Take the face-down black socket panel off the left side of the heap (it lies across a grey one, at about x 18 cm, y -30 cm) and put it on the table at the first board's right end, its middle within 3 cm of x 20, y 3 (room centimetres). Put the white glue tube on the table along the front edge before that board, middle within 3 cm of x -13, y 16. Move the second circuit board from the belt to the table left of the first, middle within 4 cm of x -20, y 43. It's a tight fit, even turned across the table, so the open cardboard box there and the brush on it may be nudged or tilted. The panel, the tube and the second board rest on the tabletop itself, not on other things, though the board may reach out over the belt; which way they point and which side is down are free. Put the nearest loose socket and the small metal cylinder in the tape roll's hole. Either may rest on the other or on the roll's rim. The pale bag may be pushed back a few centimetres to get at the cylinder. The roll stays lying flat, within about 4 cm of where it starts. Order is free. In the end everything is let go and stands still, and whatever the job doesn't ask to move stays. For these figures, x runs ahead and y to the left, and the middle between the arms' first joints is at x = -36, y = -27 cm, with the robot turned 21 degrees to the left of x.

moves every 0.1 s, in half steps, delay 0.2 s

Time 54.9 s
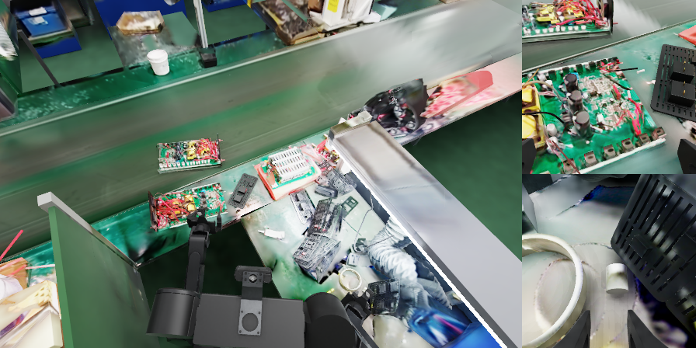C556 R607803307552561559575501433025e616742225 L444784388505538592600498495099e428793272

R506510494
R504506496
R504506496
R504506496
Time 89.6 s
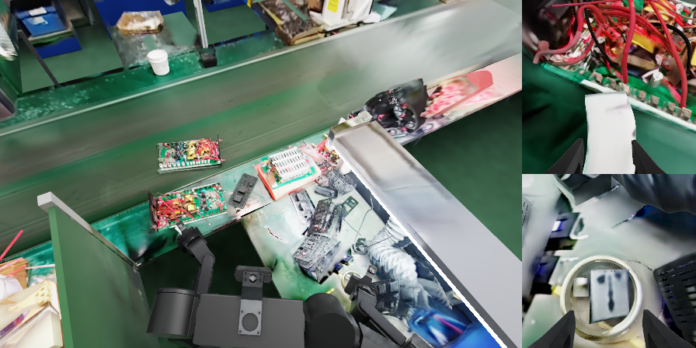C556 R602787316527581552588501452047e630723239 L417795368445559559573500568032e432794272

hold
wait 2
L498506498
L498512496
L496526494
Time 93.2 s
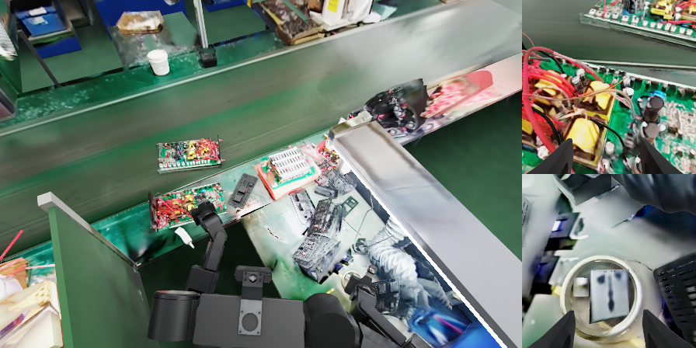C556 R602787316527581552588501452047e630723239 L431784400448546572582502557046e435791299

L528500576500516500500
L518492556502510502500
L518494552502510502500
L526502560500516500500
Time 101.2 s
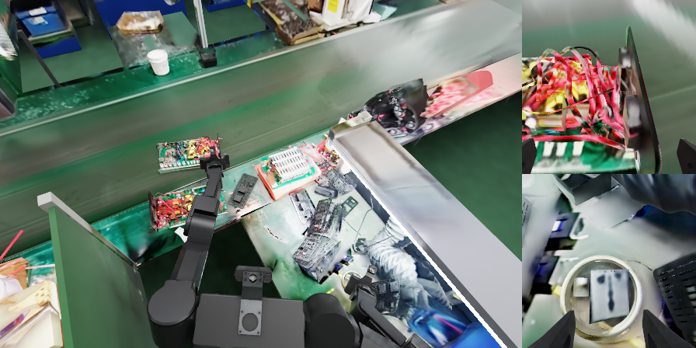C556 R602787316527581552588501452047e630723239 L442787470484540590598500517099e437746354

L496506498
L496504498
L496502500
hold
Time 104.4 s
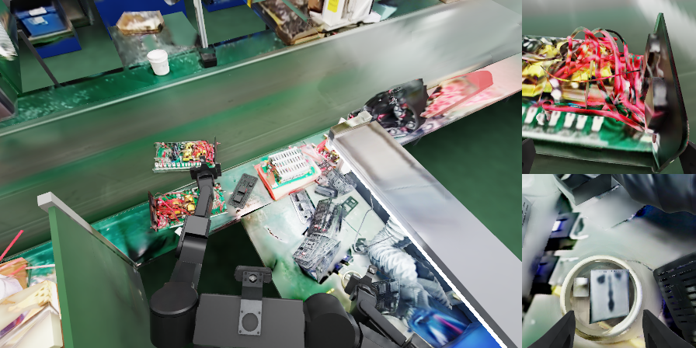C556 R602787316527581552588501452047e630723239 L432790457482541589598498521100e428765339

L444502482500490504500
L444500482500490504500
L444500482500490506500
L446500484500492506500
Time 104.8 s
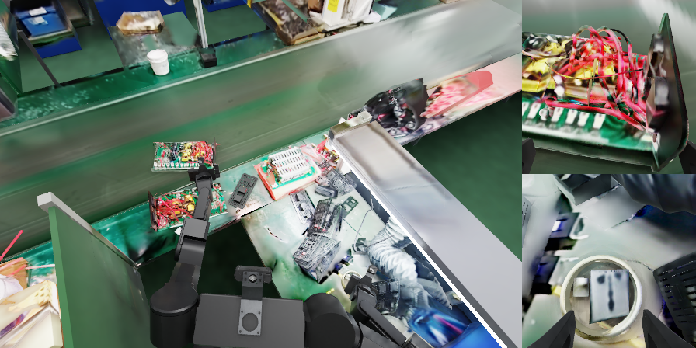C556 R602787316527581552588501452047e630723239 L430790455481541589597498522100e427767336

L450500488500492504500
L452500490500492504500
L452500490500492504500
L452500490500492504500
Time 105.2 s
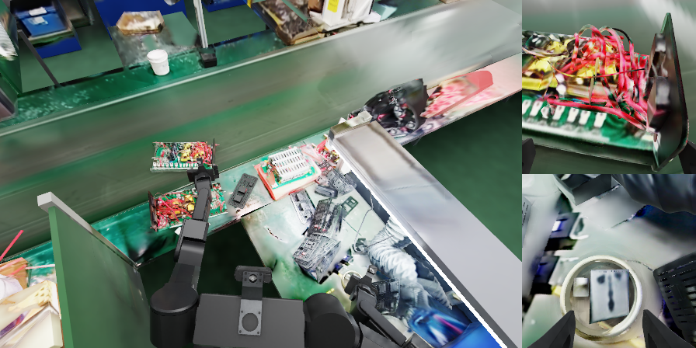C556 R602787316527581552588501452047e630723239 L429790454480541589597498523100e426768336

L452500490500492504500
L452502490500492504500
L458500492500494504500
L466500494500494504500
L470500494500494504500
L470500494500494504500
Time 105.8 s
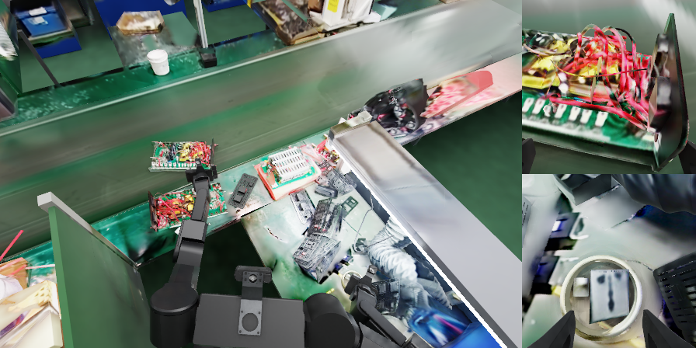C556 R602787316527581552588501452047e630723239 L427790454479541589597499523100e425768335

L470500494500494504500
L470500494
L470500494
L470500494
L472500494
L470500494
L472500494
L472500494
L478500494
L486500494
L508498496
L530498498498496502500
L548500510496500500478
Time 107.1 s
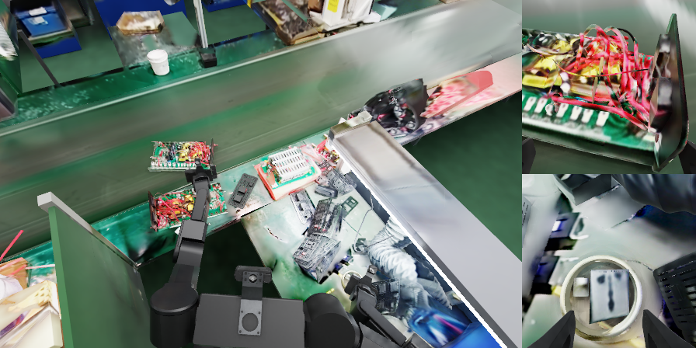C556 R602787316527581552588501452047e630723239 L426790453477541588597500525100e425768335

L564498524496504498478
L558504536494504498474
L552506538494504500486
L538510528494502500493
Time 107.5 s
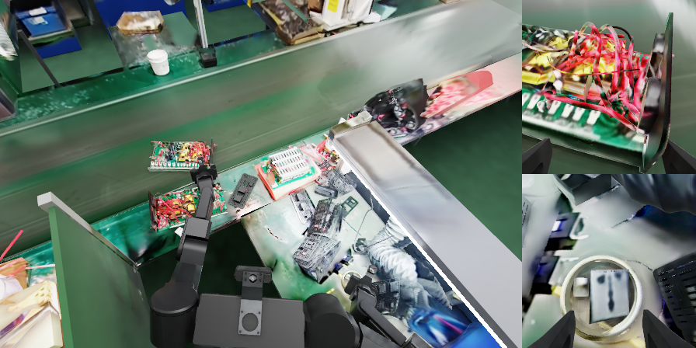C556 R602787316527581552588501452047e630723239 L429790455474543587596499528074e429766338

L536514522494504500500
L534516520494504500500
L538514520494504498500
L538510514496506498500
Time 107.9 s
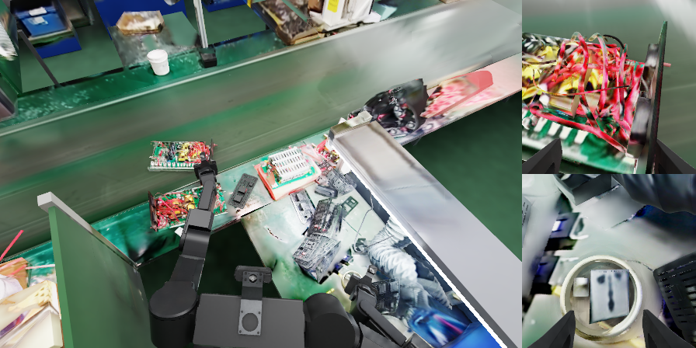C556 R602787316527581552588501452047e630723239 L430790461473544586596501529063e431759345

L538512510496506498493
L536512512496504498493
L536510516496504496500
L532508510496504496500
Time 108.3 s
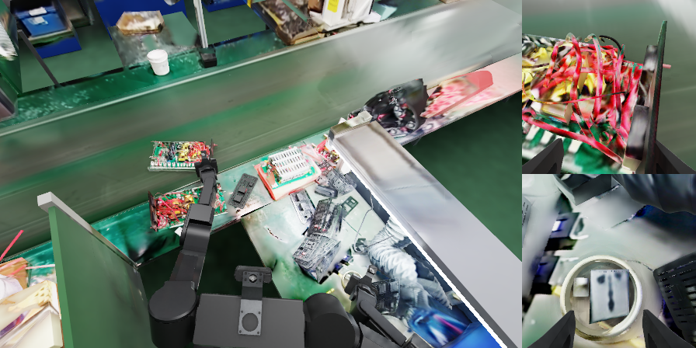C556 R602787316527581552588501452047e630723239 L430791464473545585596502529058e433754348

L530510506
L532510506
L532510504
L532506502
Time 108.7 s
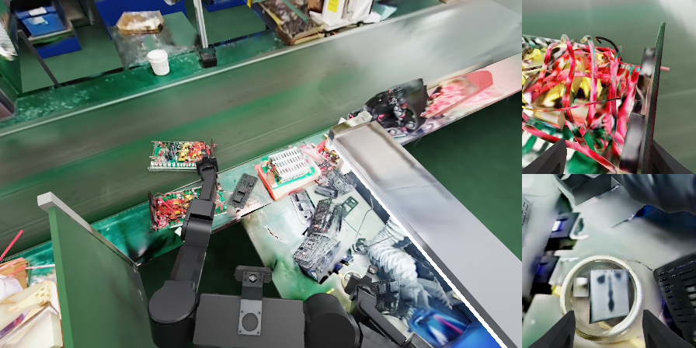C556 R602787316527581552588501452047e630723239 L431791466474546585596501529056e434750352

L532506500
L532506500
L532506500
L530502502
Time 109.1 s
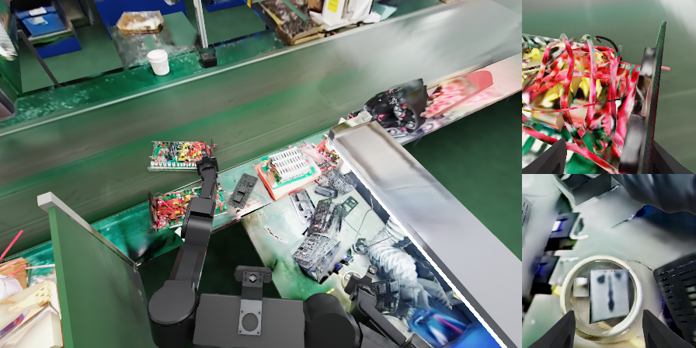C556 R602787316527581552588501452047e630723239 L431792466474546585596501529056e434748353

L524498502
L510496502
L502496502
L502496502
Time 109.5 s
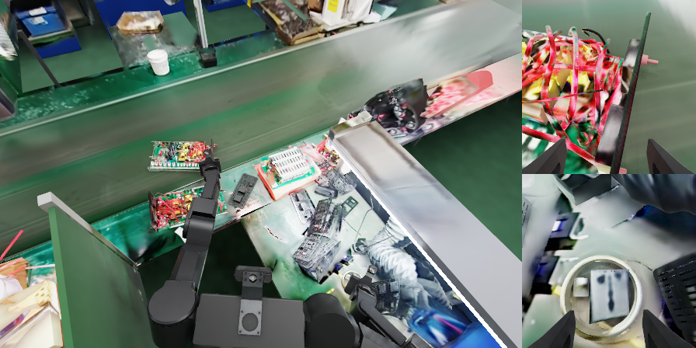C556 R602787316527581552588501452047e630723239 L434793466475547585596500528056e436748353

L500496502
L500496502
hold
hold
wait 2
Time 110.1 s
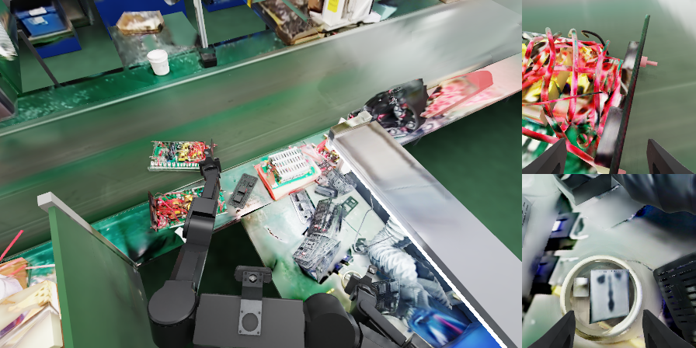C556 R602787316527581552588501452047e630723239 L434792466475547585596500528056e436748353

L500500500500500500460
L500500500500500500460
L500500500500500500460
L500500500500500500479
L496500500500500502482
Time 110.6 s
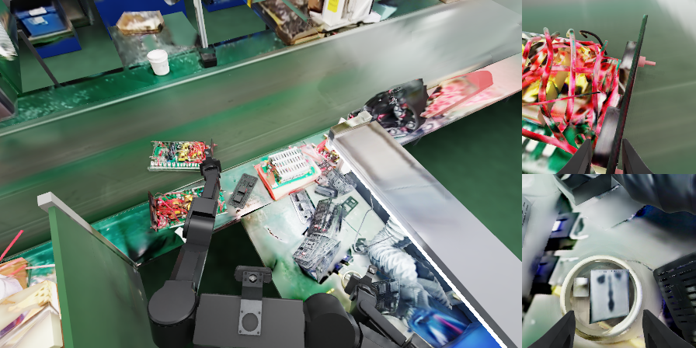C556 R602787316527581552588501452047e630723239 L435792466476547585596500527020e436748353

L496500500500500502482
L496500500500500502482
L496500496500496502490
L496500492500494500490
L498502480500488500490
L498496474502482500490
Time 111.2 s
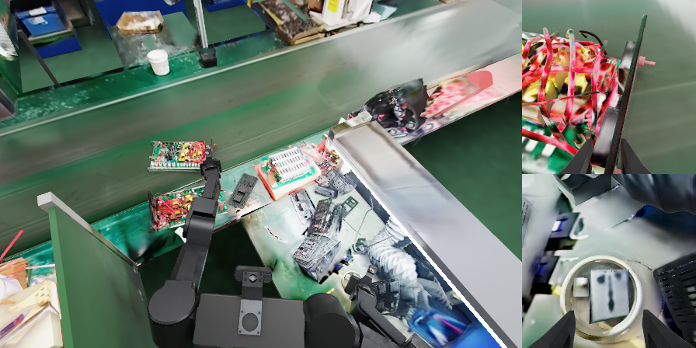C556 R602787316527581552588501452047e630723239 L435792466475547585596500528020e436749353

L498496468504478500490
L500496466504478500490
L502496466502478500490
L500496470502480498490
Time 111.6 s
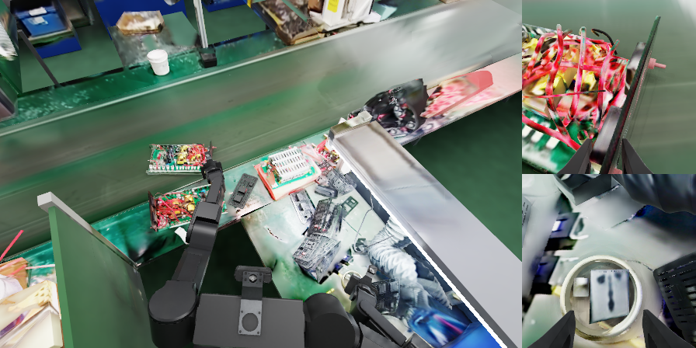C556 R602787316527581552588501452047e630723239 L434792461464547581592501540021e439754350

L500496480502486498490
L498496482502488498490
L498496480502488498490
L496496482502488498490
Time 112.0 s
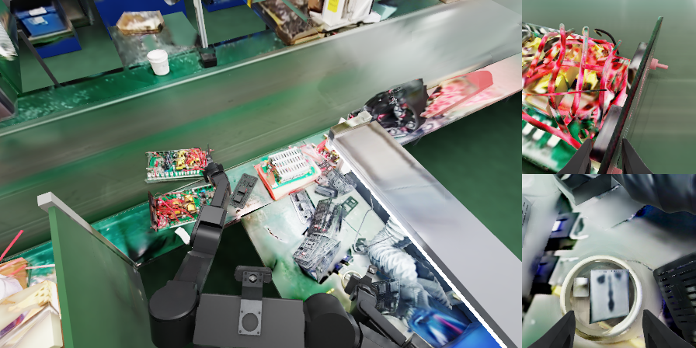C556 R602787316527581552588501452047e630723239 L435792456455547576586501551021e442757348

L496496482502488500490
L496496482502486498490
L496496482502486498490
L494496488502492498490
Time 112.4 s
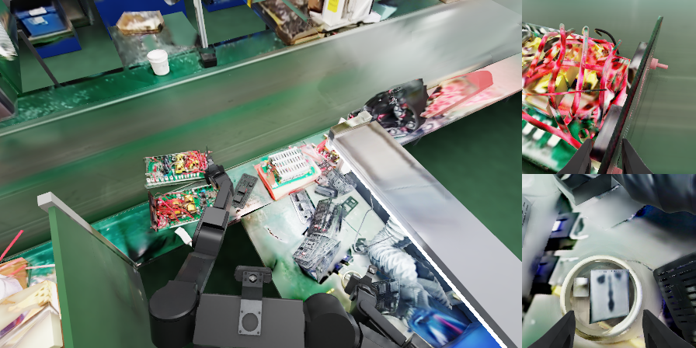C556 R602787316527581552588501452047e630723239 L435792453450547573583501556021e444758347

L494496494
L492496496e490500500
L494496498e492498502
L498496500
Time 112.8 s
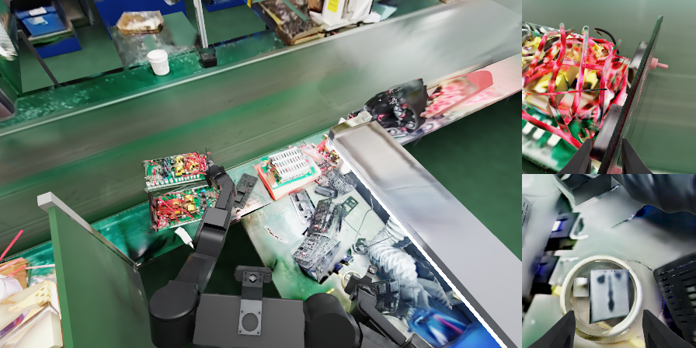C556 R602787316527581552588501452047e630723239 L436792451447547571580500560021e446759346

L496496498
L496498498
L498496500
hold
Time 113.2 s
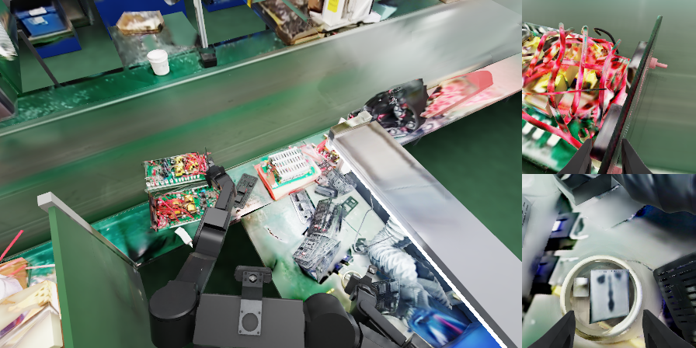C556 R602787316527581552588501452047e630723239 L436792451447547571580501559020e445759346

hold
L500498500502498500523
L500498500500498500522
L500502500498500500519
L502504502
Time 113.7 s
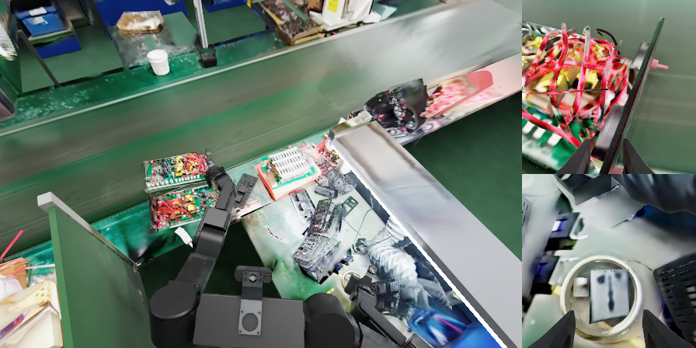C556 R602787316527581552588501452047e630723239 L435792450446546570579500561038e445759346

hold
hold
hold
L500492498
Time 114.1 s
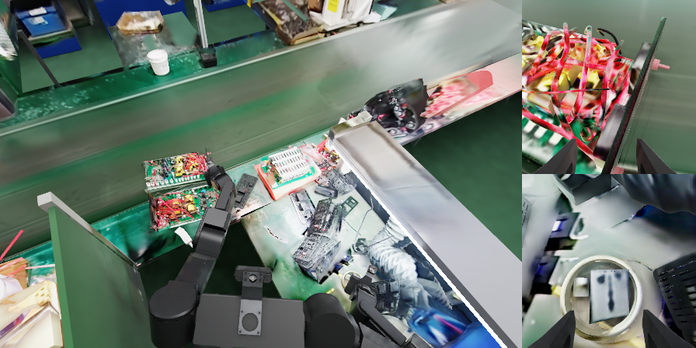C556 R602787316527581552588501452047e630723239 L435792450446547570580500561041e445759346

L502480496
L504450492
L504428488
L490424486504504502505
L478424486502506502505
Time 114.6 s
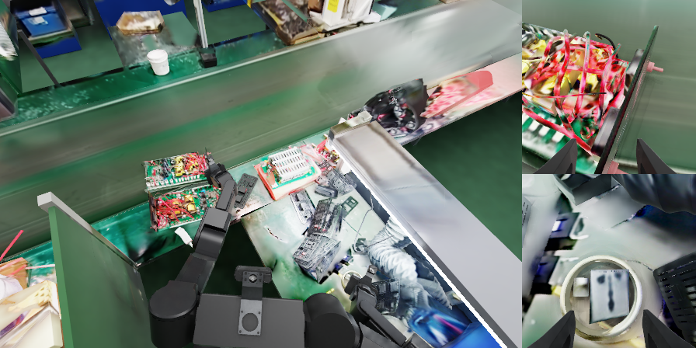C556 R602787316527581552588501452047e630723239 L438785449447549569580500560041e443760346

L450446490498510500513
L432472494494516496511
L416506490490516496511
L416522490490514498506
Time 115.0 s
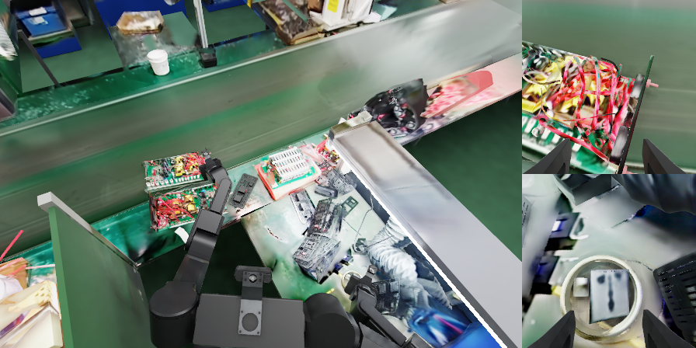C556 R602787316527581552588501452047e630723239 L433775448453553571584500555052e435761344

L424532490488514496500
L426532488488512494500
L418534486490510496500
L418538484490510496500
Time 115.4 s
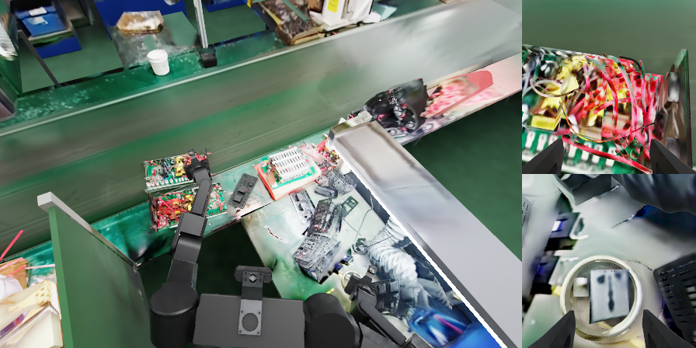C556 R602787316527581552588501452047e630723239 L419779447465560572590501543060e421762340

L428544484490508496500
L436544484490504498500
L446548484490502498500
L456544486490502498500
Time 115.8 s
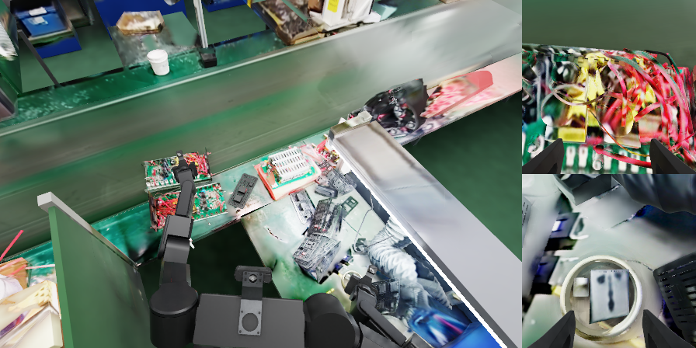C556 R602787316527581552588501452047e630723239 L408783446473565572594500535060e411761336

L466534486492500500500
L470530490
L476530492
L474534490494498498500
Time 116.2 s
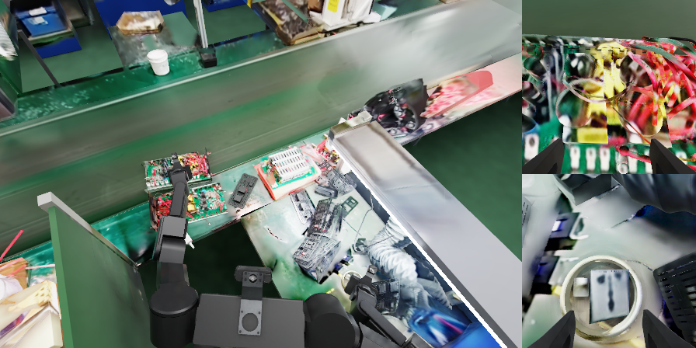C556 R602787316527581552588501452047e630723239 L402787445476567570595500532060e408760335

L474530490494500498500
L472528490
L474522492
L480522494
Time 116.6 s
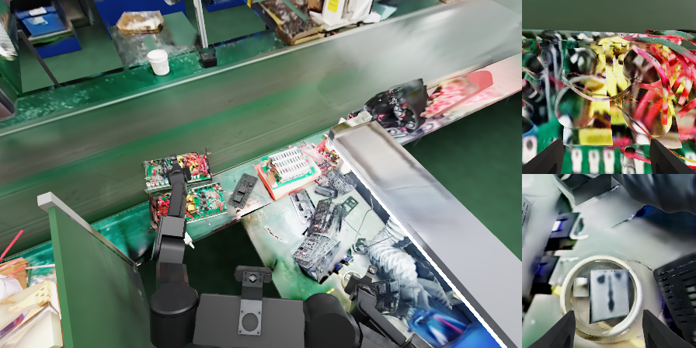C556 R602787316527581552588501452047e630723239 L401791445477568570595500531060e407760335

L482524494
L484522492
L488516494
L490512494
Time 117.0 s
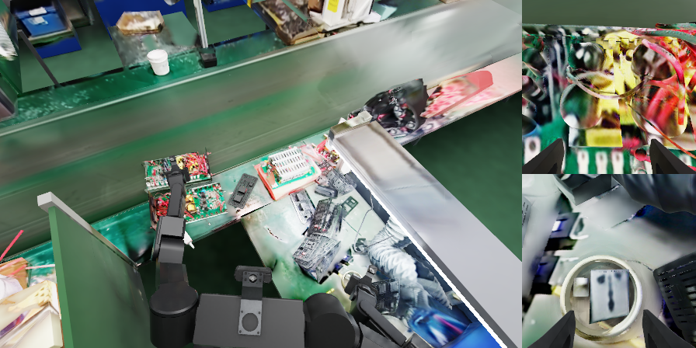C556 R602787316527581552588501452047e630723239 L399793445477568570595500531060e407760334

L490510494
L490508494
L490510494
L490508496
L492506496
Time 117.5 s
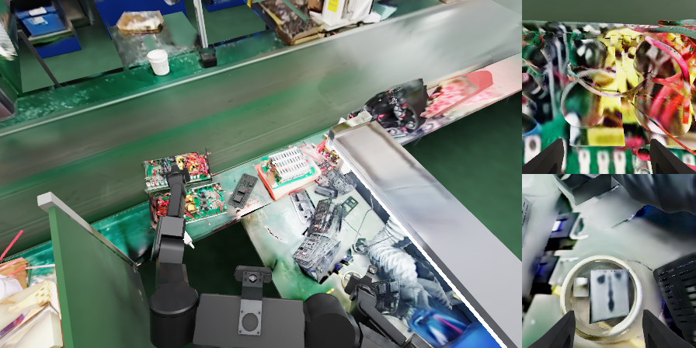C556 R602787316527581552588501452047e630723239 L399794445477568569595500531060e407760334

L494502498
hold
hold
hold
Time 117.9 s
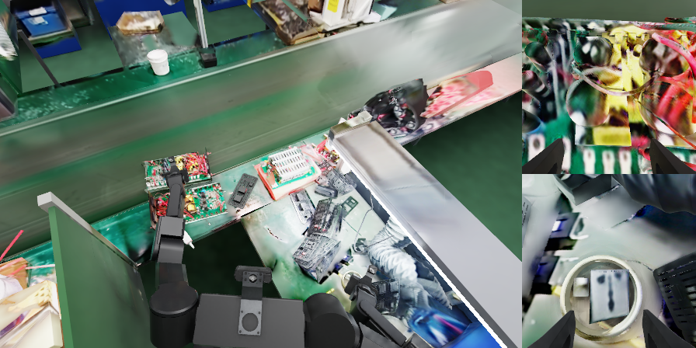C556 R602787316527581552588501452047e630723239 L398795444477569569595500532060e407760334

L500504500
L498506502
L498514504
L496520508
L498518512
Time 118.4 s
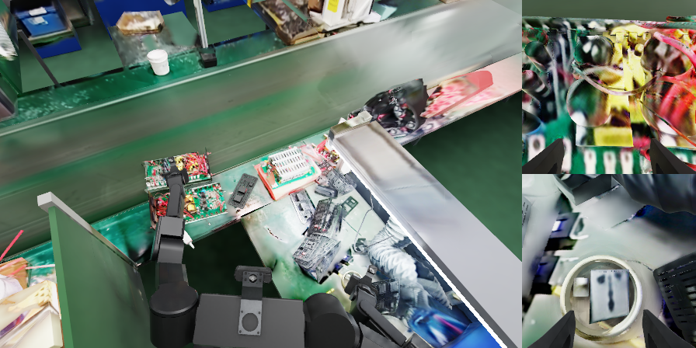C556 R602787316527581552588501452047e630723239 L397796444477569569595501532060e407759334

L504518514
L504516514
L500516516
L496514516
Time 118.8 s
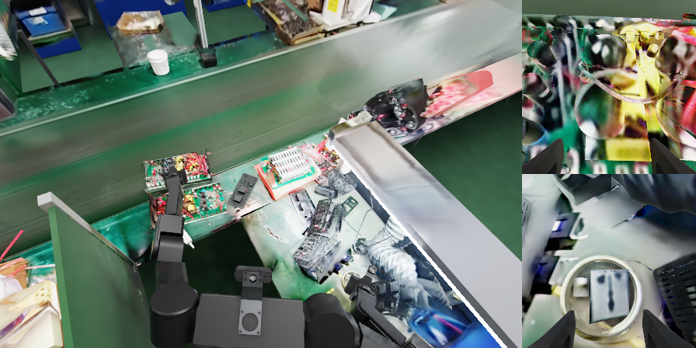C556 R602787316527581552588501452047e630723239 L394799446476568569595501532060e407757336

L496512516
L500512510
L504510510
L506510512
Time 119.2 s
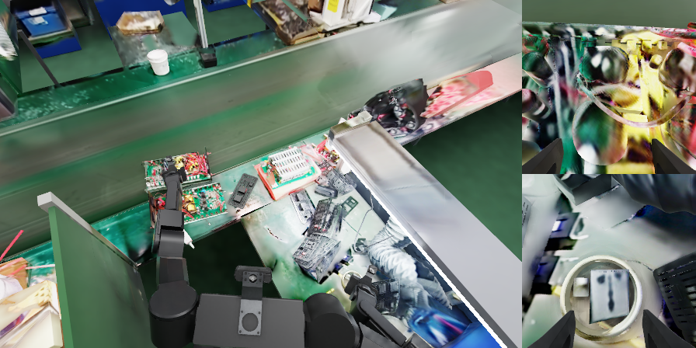C556 R602787316527581552588501452047e630723239 L393800450477568569595500532061e408753340

L504508514
L504506508
L506506504
L508506506
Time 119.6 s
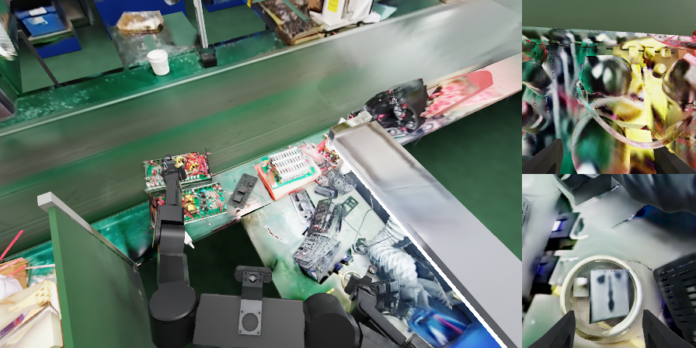C556 R602787316527581552588501452047e630723239 L392800452477569569594499533061e409749344

L508506506
L508504504
L510504502
L510504500
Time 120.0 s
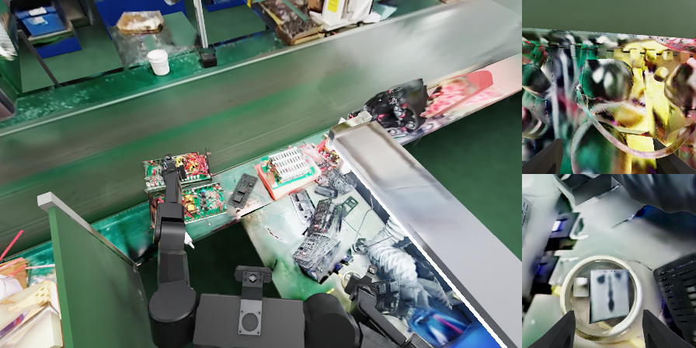C556 R602787316527581552588501452047e630723239 L391800453477569569594499533061e409747345

L510504500
L512502502
L508498504
hold
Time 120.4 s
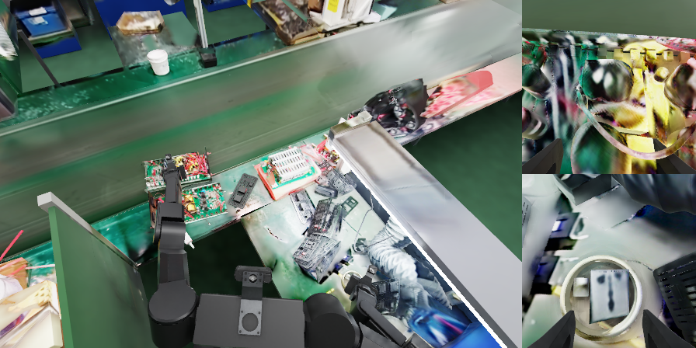C556 R602787316527581552588501452047e630723239 L391800453477569569595499533061e410747345

hold
hold
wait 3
L502502498498500500469
L502502500498500500469
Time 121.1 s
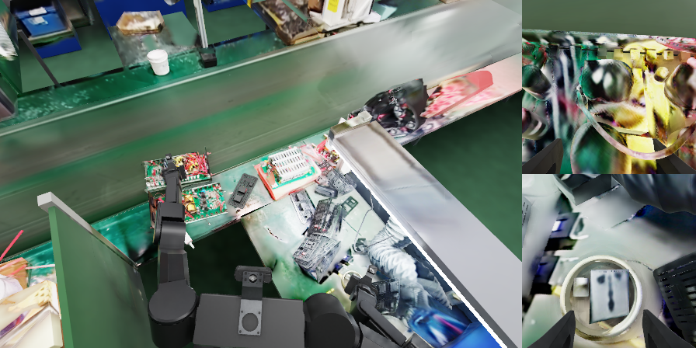C556 R602787316527581552588501452047e630723239 L391800453476569569595500533061e410747346

L496500498500500500480
L496502498500500500480
L498498500500500500480
L500494502
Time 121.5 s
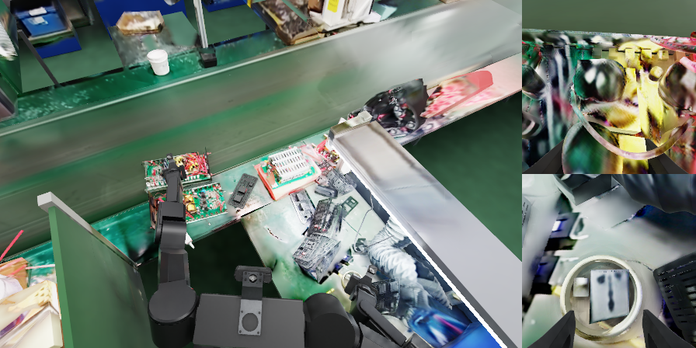C556 R602787316527581552588501452047e630723239 L392800453476569568595500533051e410747346

L500492502
L500480500
L502466500
L504436508506502500490
L502408514508504500490
L500376520512504502490
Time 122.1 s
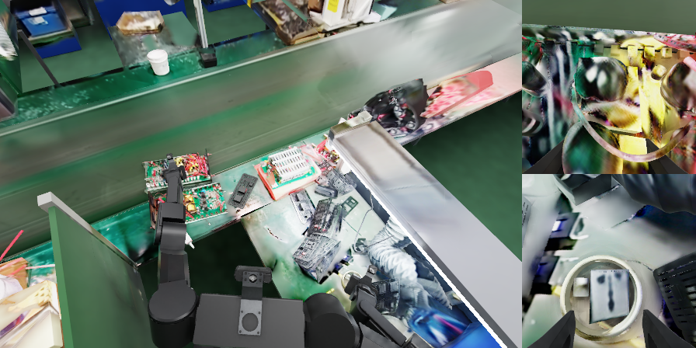C556 R602787316527581552588501452047e630723239 L393801451476573565594501534051e410748345

L496344530518502504490
L496352540524504504490
L494340542528502504490
L494332534524498502490
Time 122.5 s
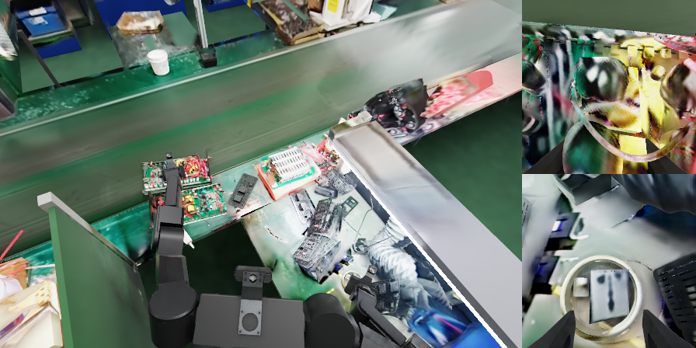C556 R602787316527581552588501452047e630723239 L394795447477578559594503533050e407751342

L492346538526500504490
L482354528528492506490
L474360510526482504490
L468376492526476504490
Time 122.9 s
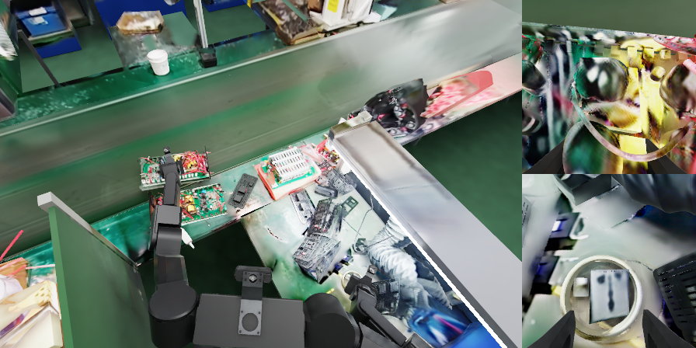C556 R602787316527581552588501452047e630723239 L393786447475577558593503536050e406750341

L462392480524470504490
L458406474522468504490
L454410472522466504490
L454406472524466504490
